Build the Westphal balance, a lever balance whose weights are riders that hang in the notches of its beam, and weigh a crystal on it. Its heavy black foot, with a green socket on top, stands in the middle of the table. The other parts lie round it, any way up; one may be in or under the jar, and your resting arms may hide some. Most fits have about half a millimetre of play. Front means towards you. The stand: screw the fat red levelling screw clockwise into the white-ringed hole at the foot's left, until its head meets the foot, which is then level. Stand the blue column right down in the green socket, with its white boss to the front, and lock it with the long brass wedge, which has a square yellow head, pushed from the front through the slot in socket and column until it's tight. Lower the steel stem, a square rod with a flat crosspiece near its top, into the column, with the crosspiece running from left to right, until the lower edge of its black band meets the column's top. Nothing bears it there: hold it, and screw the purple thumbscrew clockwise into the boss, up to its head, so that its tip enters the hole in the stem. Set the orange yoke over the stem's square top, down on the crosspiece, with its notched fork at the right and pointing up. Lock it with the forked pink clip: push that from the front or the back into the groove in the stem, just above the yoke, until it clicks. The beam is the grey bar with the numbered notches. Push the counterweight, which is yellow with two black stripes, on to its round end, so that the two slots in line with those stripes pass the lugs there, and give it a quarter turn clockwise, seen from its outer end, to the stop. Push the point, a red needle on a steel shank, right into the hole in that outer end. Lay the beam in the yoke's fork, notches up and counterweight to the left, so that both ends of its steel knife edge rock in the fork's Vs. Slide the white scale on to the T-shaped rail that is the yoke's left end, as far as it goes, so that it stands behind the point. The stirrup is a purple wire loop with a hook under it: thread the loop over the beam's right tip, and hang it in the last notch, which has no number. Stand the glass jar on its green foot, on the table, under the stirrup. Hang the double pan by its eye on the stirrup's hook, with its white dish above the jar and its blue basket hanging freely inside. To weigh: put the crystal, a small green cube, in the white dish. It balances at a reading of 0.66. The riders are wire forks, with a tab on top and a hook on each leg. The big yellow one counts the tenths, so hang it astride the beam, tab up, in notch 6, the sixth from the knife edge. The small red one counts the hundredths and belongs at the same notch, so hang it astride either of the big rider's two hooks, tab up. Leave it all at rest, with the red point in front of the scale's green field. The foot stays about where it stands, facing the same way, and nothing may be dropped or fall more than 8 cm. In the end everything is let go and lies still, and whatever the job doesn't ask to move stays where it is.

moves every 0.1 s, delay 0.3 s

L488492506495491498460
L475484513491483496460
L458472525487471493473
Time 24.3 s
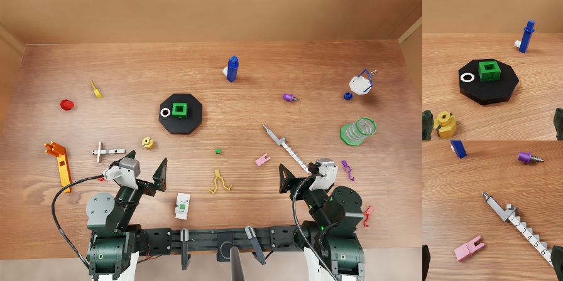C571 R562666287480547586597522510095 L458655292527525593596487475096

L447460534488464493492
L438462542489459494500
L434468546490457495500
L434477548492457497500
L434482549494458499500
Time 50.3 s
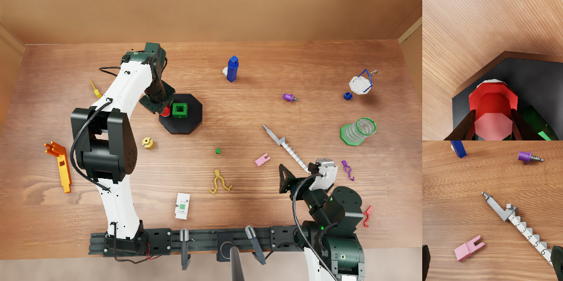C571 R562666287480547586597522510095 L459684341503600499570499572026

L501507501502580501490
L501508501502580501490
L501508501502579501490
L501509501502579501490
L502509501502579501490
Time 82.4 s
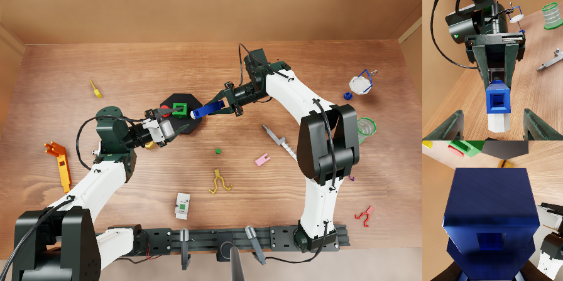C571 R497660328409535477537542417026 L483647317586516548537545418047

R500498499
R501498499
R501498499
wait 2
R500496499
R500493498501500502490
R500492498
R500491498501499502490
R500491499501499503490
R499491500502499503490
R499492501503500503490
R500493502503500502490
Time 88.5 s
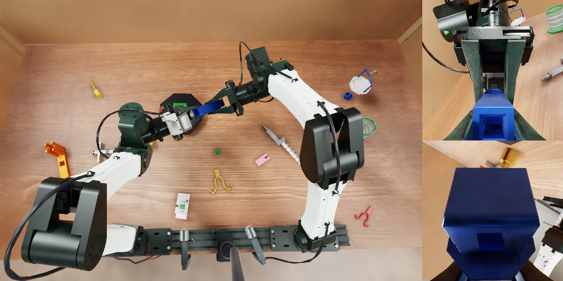C571 R497655327408532476536544418026 L494650323587515547537544418026

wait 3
R500500500500500500514
R500500500500500500511
R500500500500500500508
R501504500 L500497500
R501504500 L500496500
R501504500 L501496500
R501504500 L501496500
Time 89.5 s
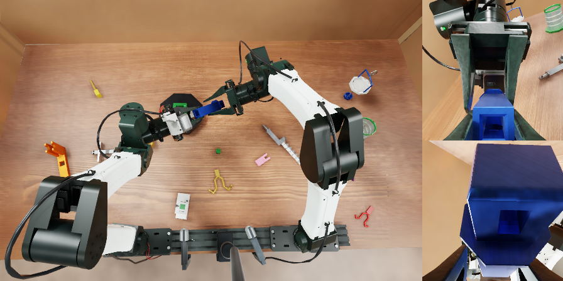C571 R497654327408530476536545418037 L494651323587515546537542417026

R501504500 L500496500
R508501502 L500496500
R514499503 L500496500
R516499505 L501497500
R515505507 L500497500
R514508507 L500498499
R513511506
R512514504499500497500
R512516504498500497500
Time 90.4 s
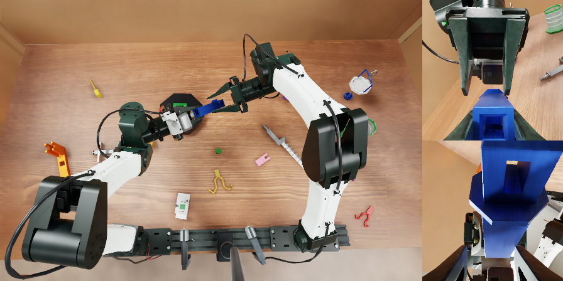C571 R500650327407529476536546419037 L494650323587515546536543417026

R512516504498500497500
R513515505499500497500
R511515504499500497500
R508516503499500497500
R505517502498500497500
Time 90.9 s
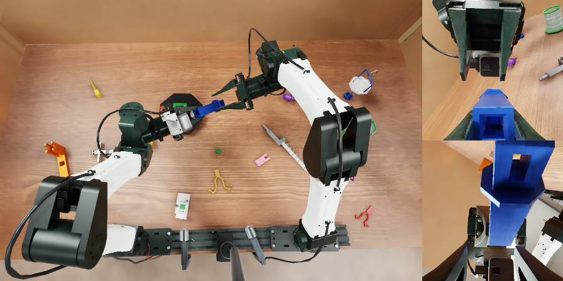C571 R503648328407529476535547419037 L494650323588515546536543417026

R504518501497500496500
R504518501497500496500
R504518501496500496500
R504518501496500496500
R504518501496500496500
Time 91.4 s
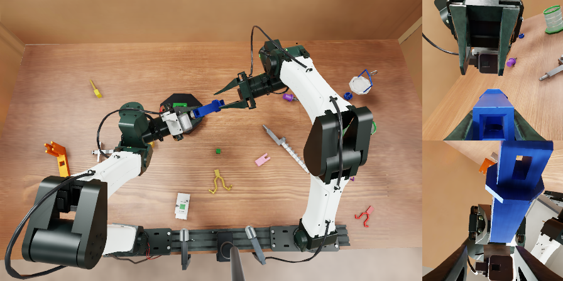C571 R505647329407529477535549420037 L494650323588515546536543417026

R504518501496500496500
R504518500496500496500
R504518500496500496500
R505518500496500496500
R505518500496500496500
R504518501497500496500
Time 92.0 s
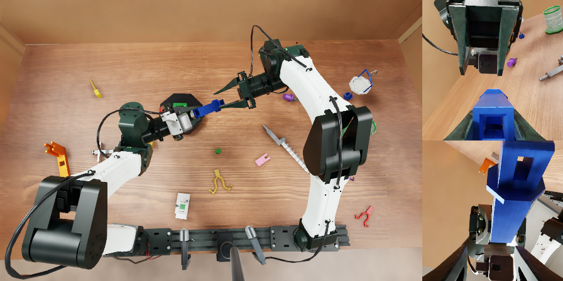C571 R505647329407529477535549420037 L494650323588515546536543417026

R504518501497500496500
R504519501496501496500
R504519501496501496500
R505519500496501496500
R505519499495500496500
R505519499495500496500
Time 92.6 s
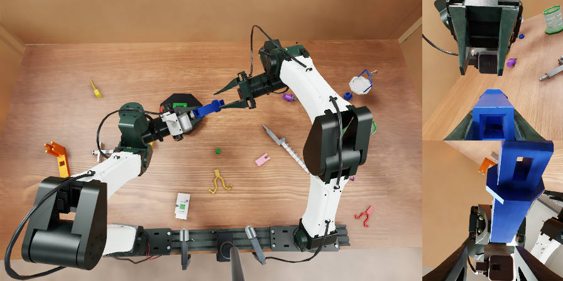C571 R505647329407529477535549420037 L494650322588515546536543417026

R504519500496500496500
R504518500496501496500
R504518500496501496500
R505519499495501496500
R505519498494500496500
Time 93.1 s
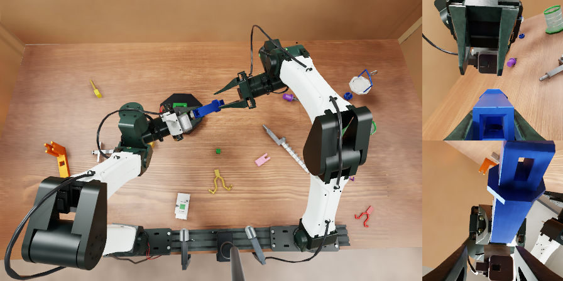C571 R505647329407529477535549420037 L494650322587515546536543417026

R505519498494500496500
R517515498503498490500 L496499505493492501490
R529511498512496485500 L492497509487484502490
R546507499526493477500 L486494517479474503490
R558503497536489472500 L482491523475466504490
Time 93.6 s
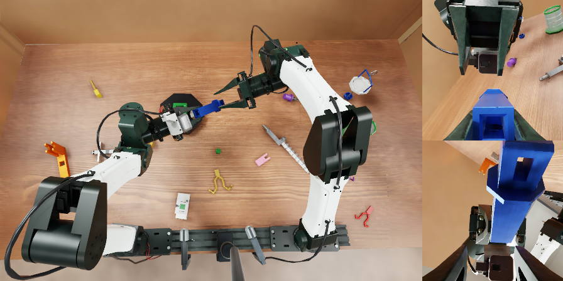C571 R505647329407529476536548420037 L494650322587515547537543417026

R566495494542487468500 L479486530473461504490
R569488493546485466500 L476477537476458504490
R571489492546484464500 L474474539476456504490
R572494491542485462500 L473475537475454505490
R574501489538486461500 L473476536475454505490
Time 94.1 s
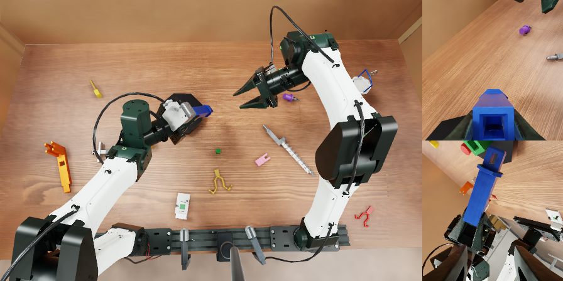C571 R521644328419556485553561441037 L488653324566543561561517422026

R575504491537486460500 L474480537475454505490
R576503490536487460500 L473487536474453505490
R575500489535488460500 L474490533475453505490
R575498488534488461500 L481502529484462503490
R574498488533488461500 L487515524492472502490
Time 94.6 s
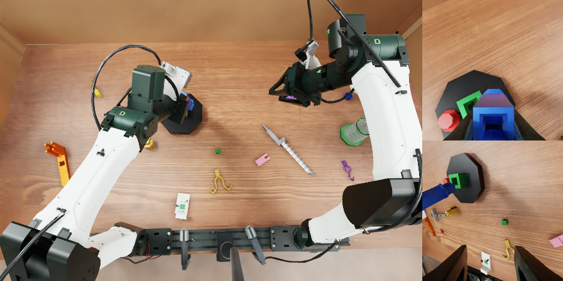C571 R545634327445582519581557490037 L479647333525576560591502459026

R565502488527490465500 L492517513495483501490
R555506488521491469500 L496512507496490501490
R536513490509494478500 L499503506499494501490
R521517492500497485500 L500499507500495501490
R512519495496499491500 L500500506500496501490
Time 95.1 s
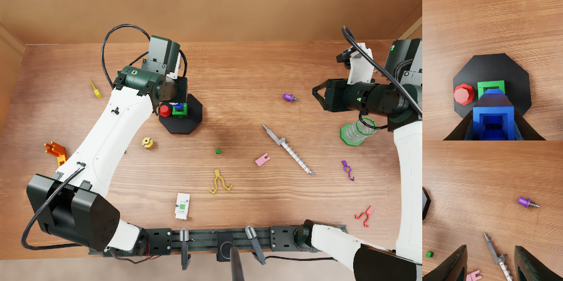C571 R570626325473575561596517522037 L473650340503588547600500494026

R511519496495502494500 L501500506500497501490
R511519496495503495500 L501500506
R511518496495503495500 L501500506
R511518496495504496500 L501500506
R511517496495504496500 L501500506
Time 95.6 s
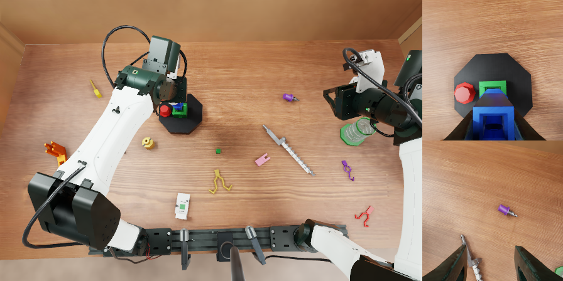C571 R574625324477572566596503529037 L473650340502588547600500496026

R511518496495504496500 L501500506
R511517496495504496500 L501501505
R511518496495504496500 L501502502
R511517496495504496500 L500502501
R511517496494504496500
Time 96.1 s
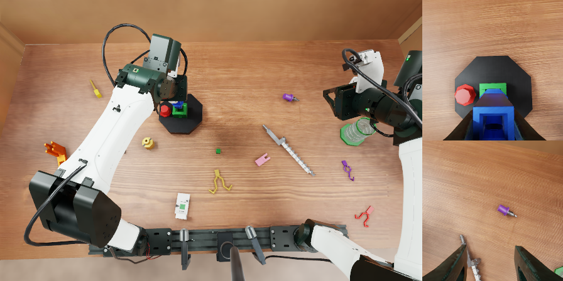C571 R574625324477572566595503530037 L473649341501588548600501497026

R511517495494504496500
R511517496495504496500
R511517496495504496500
R511517495494504496500
R511517495494504496500
R511517496495504496500
R511517496495504496500
R511517496494504496500
R511517495494504496500
R511517496495504496500
R511517496495504496500
R511517495494504496500
R511517496494504496500 L499504499
R511517496494504496500 L498507498501500499490
R511517496495505496500 L498508498
R511517496495505496500 L497512496
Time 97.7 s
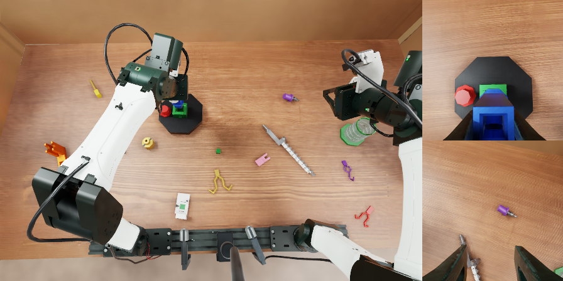C571 R575625324477572566595502530037 L473650342500588547600501498026

R511517495494505497500 L497514493
R510517495494504497500 L497512494
R510517496494504497500 L497512494
R510517496495504497500 L497513495
R510517496495504497500 L497512495
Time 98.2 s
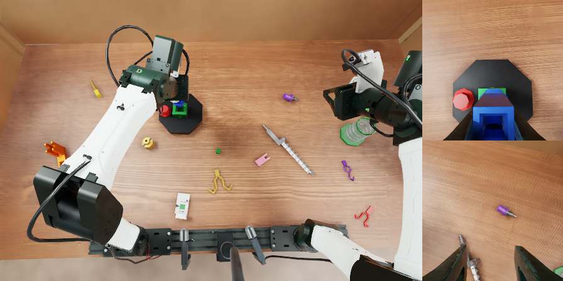C571 R575625324478572566595502530037 L473652343500587549600501498026

R510517495494504497500 L497510494
R510517495494504497500 L497508494
R510517496494504497500 L497508494
R510517496495504497500 L497508494
R510517496495504497500 L497507494
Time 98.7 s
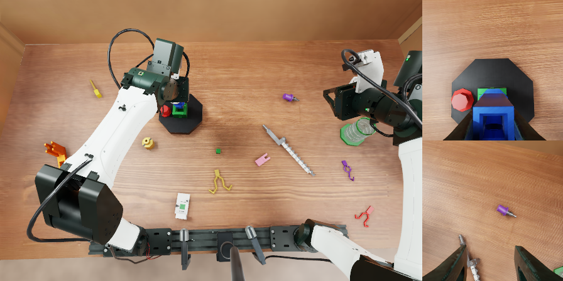C571 R575625324478572566595502530037 L473653343500587549600501498026

R510517495494504497500 L497506495
R510517495494504497500 L497507495
R510517496494504497500 L498504495
R510517496494504497500 L498503496
R510517496495504497500 L498502496
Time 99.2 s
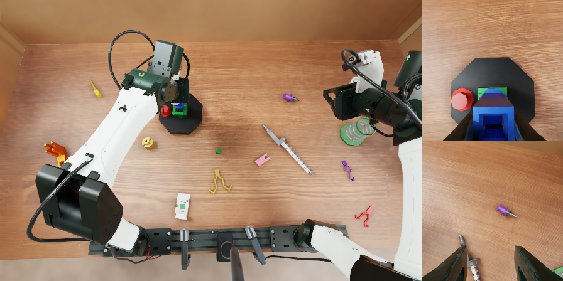C571 R575625324478572566595502530037 L473655342500588548600501498026

R510517496495504497500 L498502497
R510517495494504497500 L498502497
R510517495494504497500 L498502497
R510517496495504497500 L498502496
R510517496495504497500 L499502496
R510517495494504497500 L499501496
R510517495494504497500 L498501497
R510517496495504497500 L498501497
R510517496495504497500 L498501497
R510517495494504497500 L498501497
R510517495494504497500 L498501497
R510517496494504497500 L499501497
R510517496495504497500 L500499497
R510517496495504497500 L501497498
R510517495494504497500 L501496498
R510517495494504497500 L500496498
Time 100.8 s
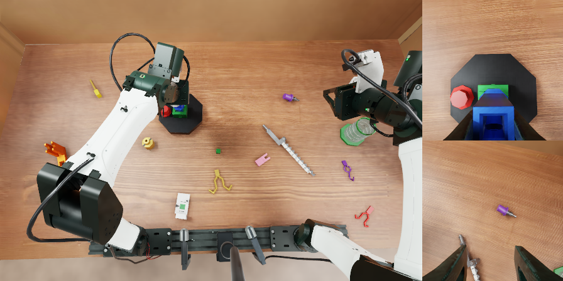C571 R575625324478572566595502530037 L473656342500588547600501498026

R510517496495504497500 L500496498
R510517496495504497500 L500496498
R510517495494504497500 L501496498
R510517495494504497500 L501496498
R510517496494504497500 L501496498
R510517496494504497500 L500496498
R510517496495504497500 L500496498
R510517496495504497500 L500497498
R510517495494504497500 L500497498
R510517495494504497500 L500498499
R510517496495504497500 L500498499
R510517496495504497500 L499498499
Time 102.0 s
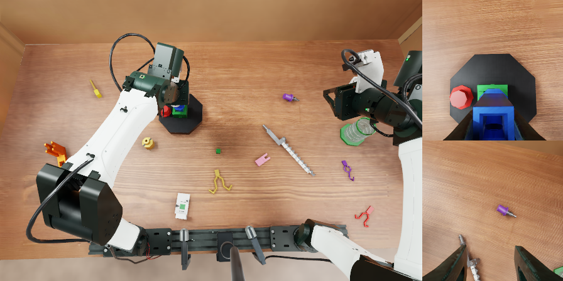C571 R575625324478572566595502530037 L473656341500588548600501498026

R510517495494504497500 L499499499
R510517495494504497500 L499500500
R510517496495504497500
R510517496495504497500 L498501500
R510517495494504497500 L498502500
R510517495494504497500 L499502500
R510517496494504497500 L499502499
R510517496495504497500 L499501499
R510517496494504497500
R510517495494504497500
R510517496495504497500
R510517496495504497500
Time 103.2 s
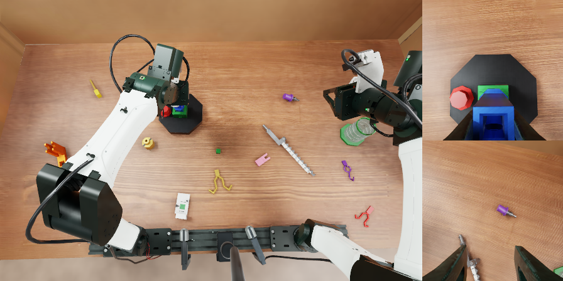C571 R575625324478572566595502530037 L473657341500588548600501498026

R510517495494504497500
R510517495494504497500
R510517496494504497500
R510517496495504497500
R510517496495504497500
R510517495494504497500
R510517495494504497500
R510517496494504497500
R510517496495504497500
R510517496495504497500
R510517495494504497500
R510517495494504497500
R510517496494504497500
R510517496495504497500
R510517496495504497500
R510517495494504497500
R510517495494504497500
R510517496495504497500
R510517496495504497500
R510517495494504497500 L499502500
R510517495494504497500 L499503500
R510517496494504497500 L500507500
R510517496495504497500 L500509500
R510517496495504497500 L500510499499500501490
R510517495494504497500 L500511499498500501490
R510517495494504497500 L500512498
R510517496494504497500 L501513498
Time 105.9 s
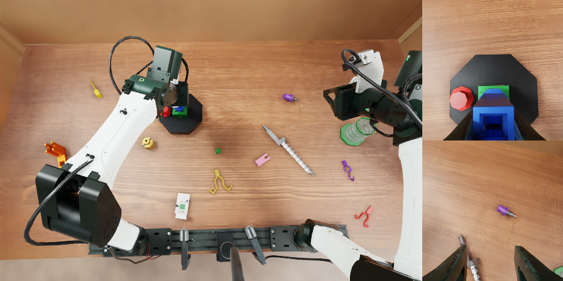C571 R575625324478572566595502530037 L473658341501587549600500498026

R510517496495504497500 L501515498497500501490
R510517496495504497500 L501516498497500501490
R510517495494504497500 L501517498497500501490
R510517495494504497500 L501518498497500501490
R510517496494504497500 L501519499497500501490
